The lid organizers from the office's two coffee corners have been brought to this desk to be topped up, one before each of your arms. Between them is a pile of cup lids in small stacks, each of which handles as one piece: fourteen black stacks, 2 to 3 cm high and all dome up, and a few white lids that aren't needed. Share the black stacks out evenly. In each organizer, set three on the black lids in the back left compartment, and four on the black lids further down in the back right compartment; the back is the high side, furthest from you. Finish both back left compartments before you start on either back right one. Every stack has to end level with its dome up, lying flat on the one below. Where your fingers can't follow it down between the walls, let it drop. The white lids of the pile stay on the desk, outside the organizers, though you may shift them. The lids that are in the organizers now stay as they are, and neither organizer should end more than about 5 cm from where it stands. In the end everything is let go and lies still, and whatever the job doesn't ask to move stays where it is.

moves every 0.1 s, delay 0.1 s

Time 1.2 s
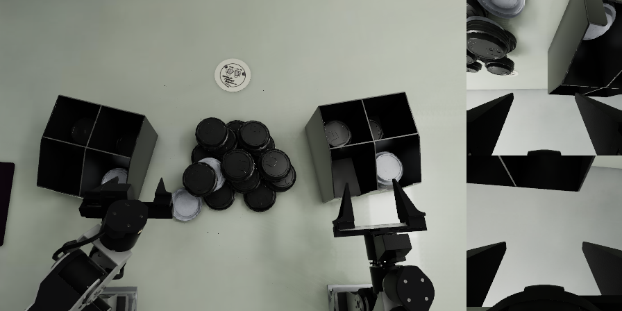C576 R572659280493503600401507493088 L457672281499574567400498501088

L560546510444503506500
L556546509449502506500
L551546509453501505500
L542542508462500505500
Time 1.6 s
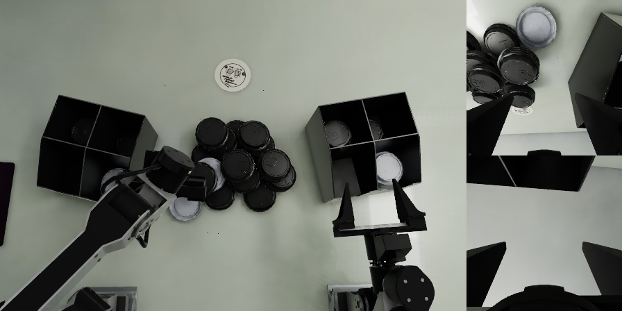C576 R572659280493503600401507493088 L472679283500595530400498507088

L533537508470500505500
L521529506480499504500
L510520505490499503500
L502511501495499502500
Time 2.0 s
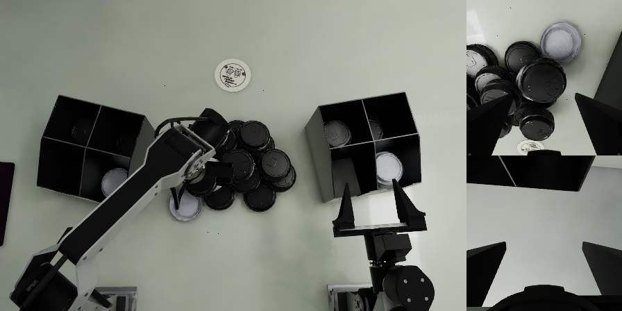C576 R572659280493503600401507493088 L481688285497600504400497508088

L501505501
L499503500
L499503499
L499503499
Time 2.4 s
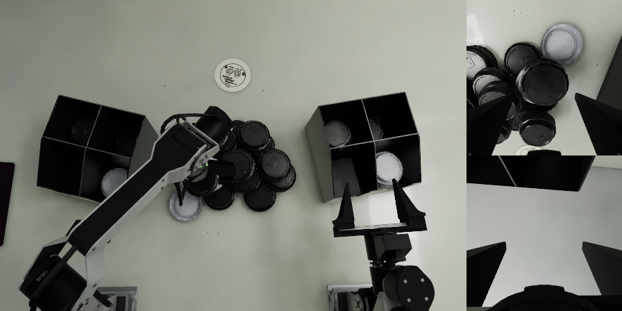C576 R572659280493503600401507493088 L482689285497600503400497508088

L499503499
L498502500
L499501500
L499501500
hold
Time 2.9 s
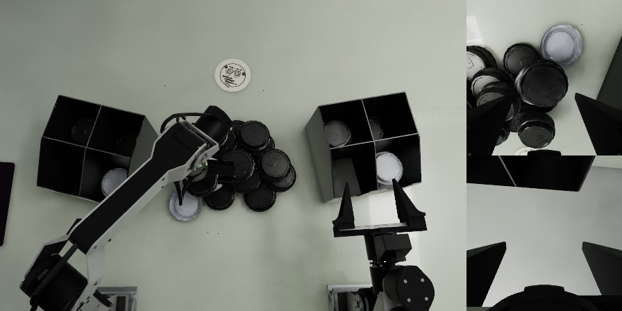C576 R572659280493503600401507493088 L481689285497600502400496508088

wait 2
L500505498509500501500
L500510497517500503500
L500515493511502502500
L502517494504503500500
L500515499
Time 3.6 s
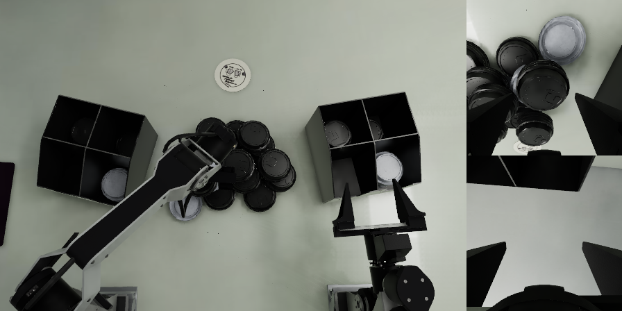C576 R572659280493503600401507493088 L481694286495599516400494506088

L499514500
L500508500
L499504499
hold
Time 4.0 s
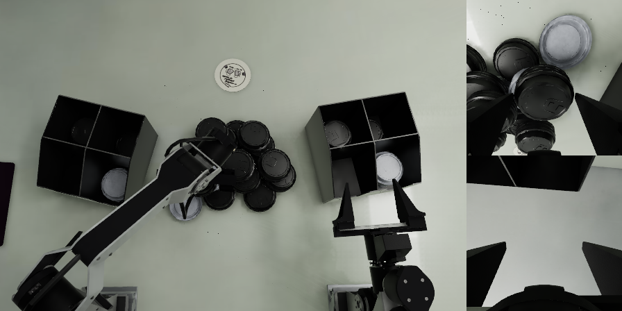C576 R572659280493503600401507493088 L481697286495599516400494506088

hold
hold
hold
L500500500500501500483
L500500500500501500483
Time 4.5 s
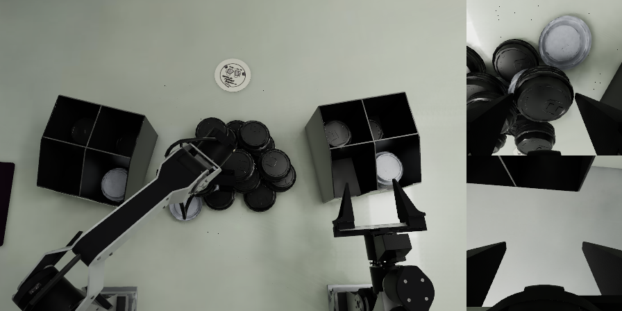C576 R572659280493503600401507493088 L481698285494599516400493507082

R496501502498499499500 L500492500500500500489
R492503504495497498500 L500485500500500500490
R483506507490494496500 L497471503500498500490
R479508509486492494500 L495460506500496499490
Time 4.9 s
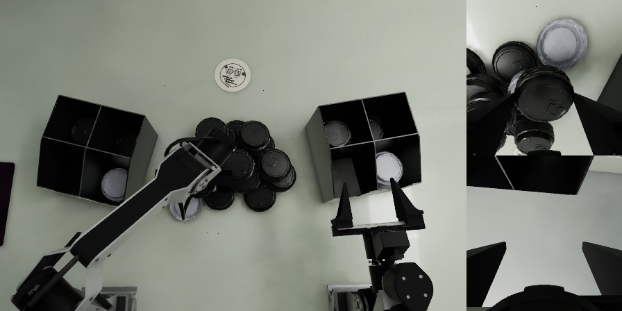C576 R570661282492509599401509491088 L480694284493599514401492507082

R470511512479488491500 L482453513500492498490
R467514514474486489500 L471451518500489497490
R462517516469484487500 L456453524499485497490
R460519517465482486500 L447456528499483497490
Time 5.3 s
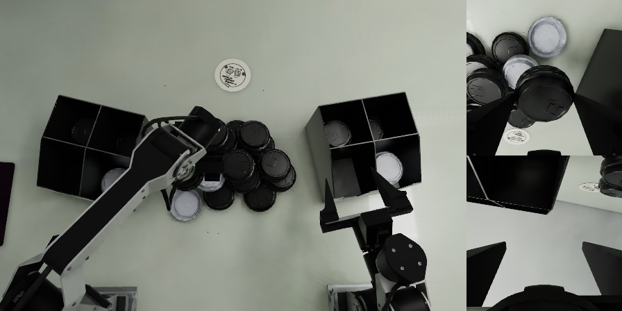C576 R558664287480539590406518472088 L471678288493599511400493496082

R459520518463481485500 L438471532499481497490
R460520518462481484500 L433485534498480497490
R461525518461480484500 L429495533497480498490
R461530517460480484500 L427500532496480498490
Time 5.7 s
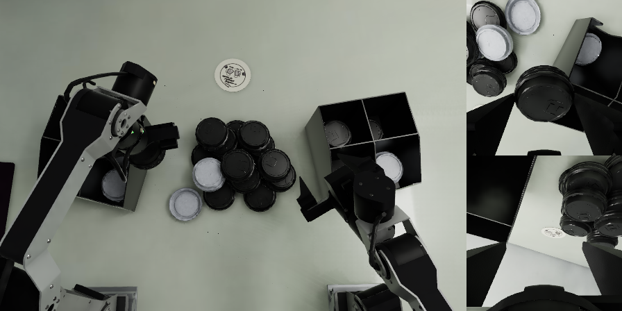C576 R544671293474576560419517444088 L449670299494600507403496475082

R465535516462481484500 L430501530496481498490
R468539514463482485500 L432502529496482498490
R473538512468485487500 L441503526497485498490
R477536510473487489500 L447504523497487499490
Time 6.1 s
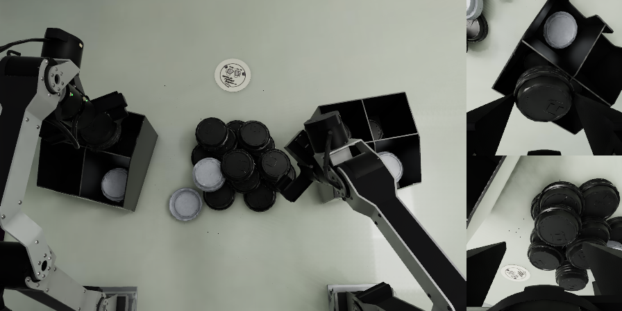C576 R533682297482597519435503424088 L426669308495600503410497457082

R483529507482491492500 L459506517497491499490
R487522505487494495500 L468509514498493499490
R491514502492496497500 L479509509498495499490
R493509502495497498500 L486507505499497499490
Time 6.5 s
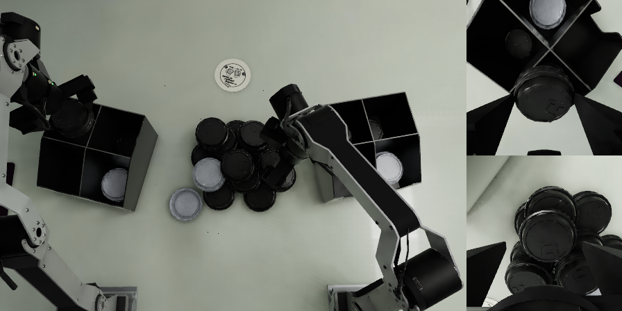C576 R528691299490599500442494419088 L413671313495600500414496448082

R496505500497498499500 L493503502
R498502500 L497501501
hold
hold
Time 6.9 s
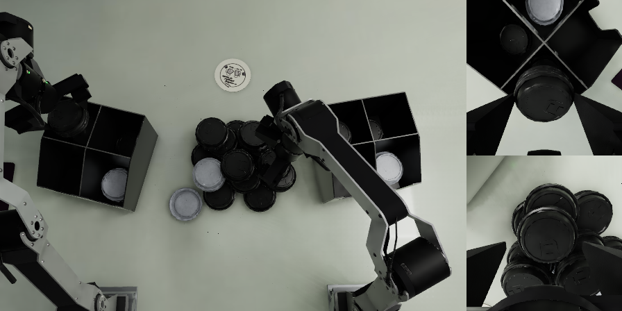C576 R528692299491600497443492418088 L412672314496600499415496447082

hold
R498507499 L500509501
R497514499 L500519500
R497519499 L500526498
R498521497 L500526496
R498517497 L500519497
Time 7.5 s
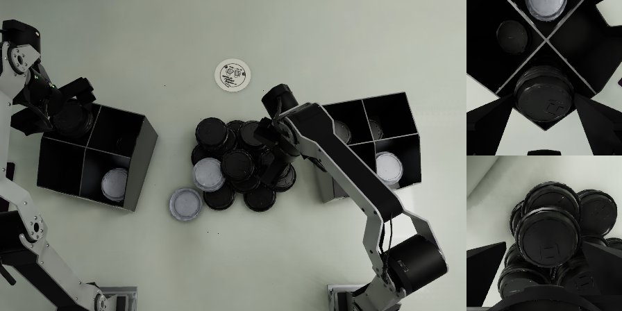C576 R527697300491600497444493418088 L411680315496600500415497447082

R498513497 L500513497
R499508498 L500506498
R499504499
hold
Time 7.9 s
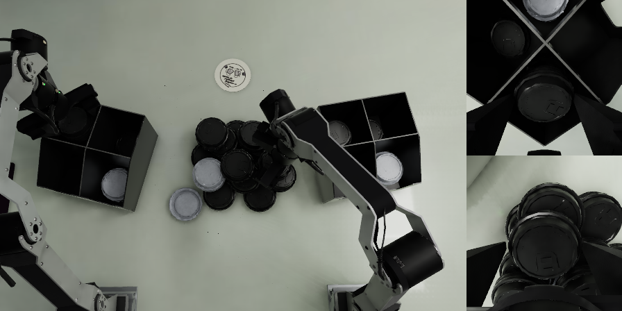C576 R527700299491600497444492417088 L411684314496600499415496447082

hold
hold
hold
hold
hold
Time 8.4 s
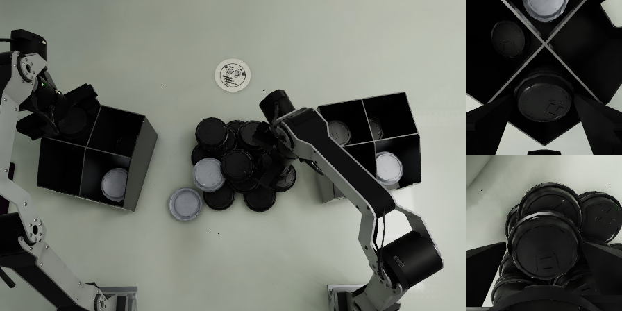C576 R526701299491600497444492417088 L411684314496600499415496447082

hold
hold
R500500500500500500483 L500499500500500500514
R500499500500500500483 L500499500500500500507
R500494500500500500491 L500491500500500500505
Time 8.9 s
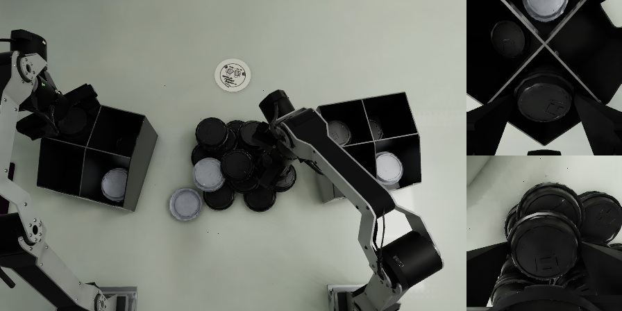C576 R526701299491600497444492418081 L411684314496600499415496447087

R500490500500500500491 L500484500
R501480500500500500491 L503471502500502500500
R500471502 L507462502500504500500
R503461505502500500490 L529469502501507500500
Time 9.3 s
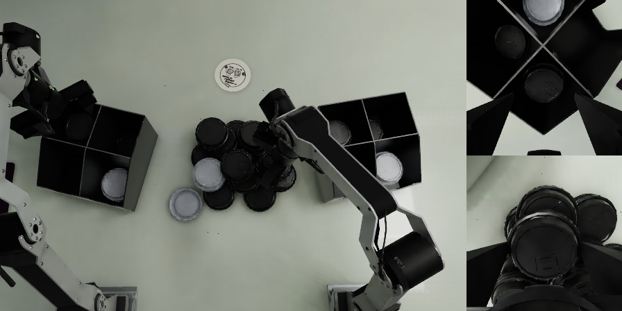C576 R527696298492600495444491418081 L412674313496600498414496449087

R507456507 L551480502502510500500
R515453510503500499490 L571494499500514500500
R521453514503500498490 L580500497500516500500
R530459518503501497490 L584502496500516500500
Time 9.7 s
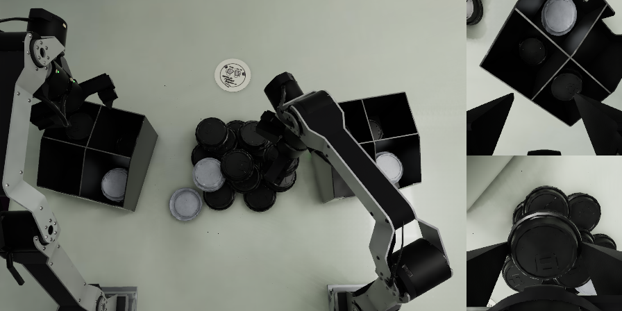C576 R530680300493600495445492417081 L431670314496600500408497460087

R536465521503502498490 L585503496500517500500
R544478523503502497490 L585505496501518500500
R548489524502502497490 L584507495503517499500
R548497522501503497490 L577519495500516500500
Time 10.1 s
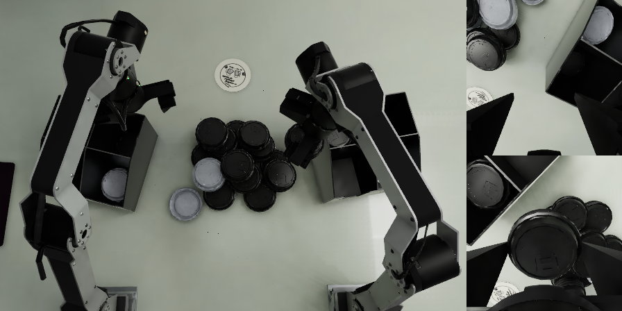C576 R543671308496600500446497416081 L460671314497600503402498478087

R548499521501503497490 L570529495497515501500
R543501518500502497490 L556538495496512502500
R538502516500502498490 L545542495497509502500
R530504512 L532537496498507501500
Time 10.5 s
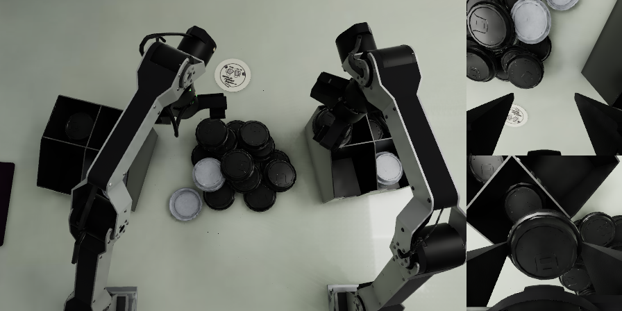C576 R557671315498600501445500416081 L481681314498600503400498494087

R525505509 L523531495498505501500
R518504507 L514522496498503501500
R513502505501501498490 L509516497
R508500503 L504509498
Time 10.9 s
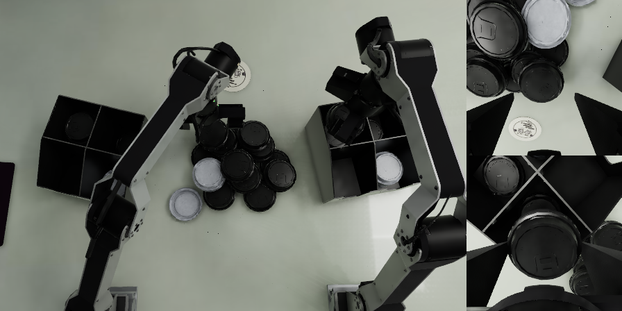C576 R563673318499600500444500417081 L487689314497600502400497498087

R505499501 L503505498
R504499501 L502502498
R504499500 L502502499
R504499501 L502502499
R504499500 L502502499
R503499500
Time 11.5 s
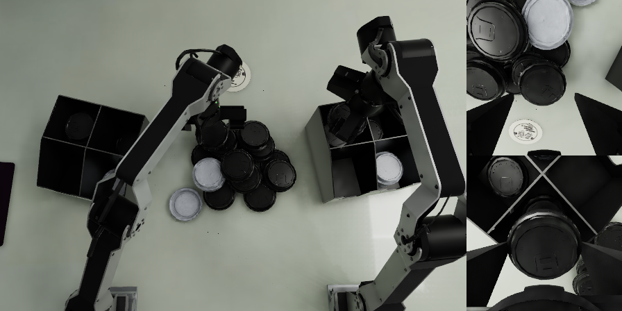C576 R563673318500600501444501417081 L487690314497600501400497499087

R502499500
hold
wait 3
R501510500 L500507499500501500500
R502520499 L501514499
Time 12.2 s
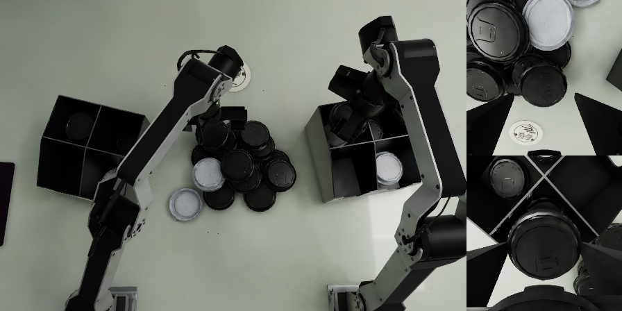C576 R564673319500600502444502417081 L488691314497600502400497498087

R501526498 L500518497
R501526497 L499518498
R500521498 L499514498
R500516498 L499510499
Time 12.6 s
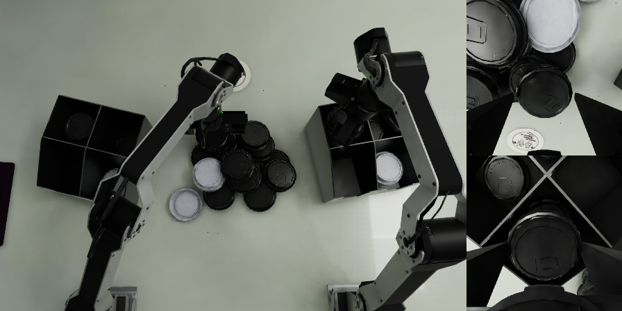C576 R564682318500600502444502417081 L488698314497600501400497499087

R500509499 L499504499
R500504499
hold
L500498501
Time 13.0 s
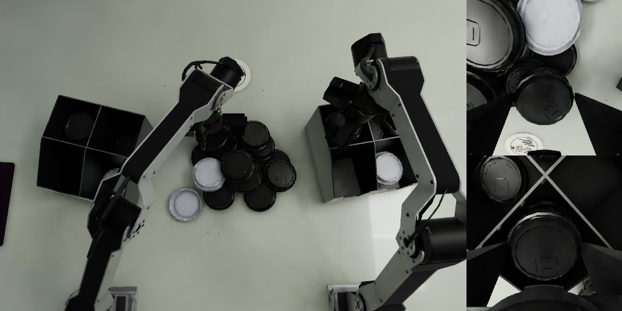C576 R564684318500600502444501417081 L488699313497600501400497499087

hold
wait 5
R499500500500501500514 L500500500500500500484
R500500500500501500508 L500499500500500501484
R500494500500500500506 L500492500500500501491
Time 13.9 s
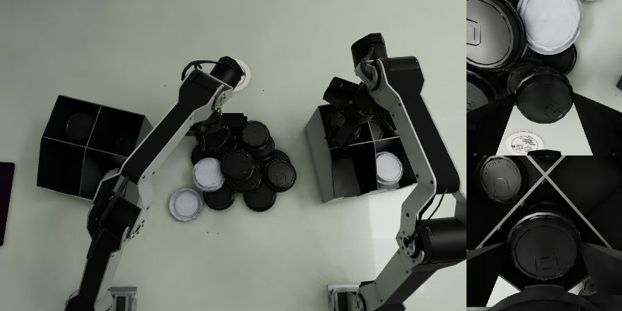C576 R564684318500600501444501417087 L488699313497600501400497499080

R499489500 L500485500500499500491
R499478500499502501500 L498472501501497500491
R498469500499504501500 L495462501501495500490
R485468503500508501500 L481453503501493499490
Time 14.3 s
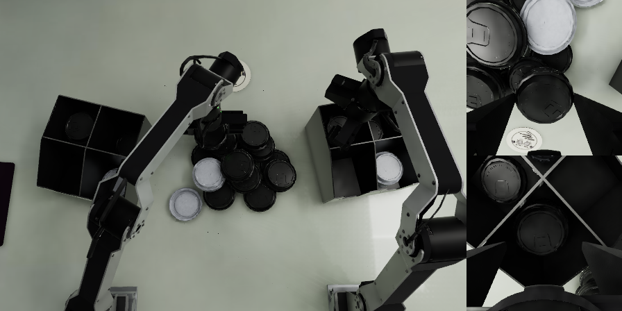C576 R564678317501600499442500418088 L487691312496600500400496497080

R472470504499510501500 L468450504502491499490
R455484503498510501500 L449452506503487499490
R443497503498511501500 L439454507505485498490
R437505501498511502500 L429468506504484498490
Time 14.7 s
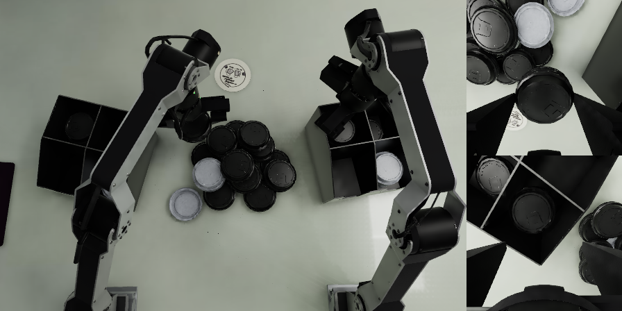C576 R554670319500600499427499432088 L473674313498600502401498484080

R437508501499511503500 L422481504502484499490
R440514500498512503500 L419492503499483501490
R442520499497512503500 L418496503496483502490
R449529500495511501500 L422498503497484501490
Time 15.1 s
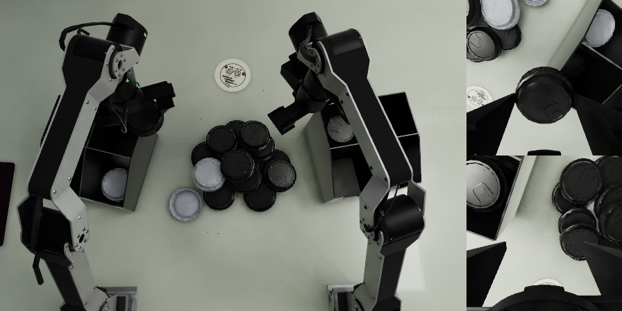C576 R534674318496600497414495449088 L446670314497600501406498467080

R455534499493509500500 L424499503498485500490
R464535499494508500500 L433500502500487500490
R470534498496507500500 L440501501500489500490
R479527498497505501500 L453503500500492500490
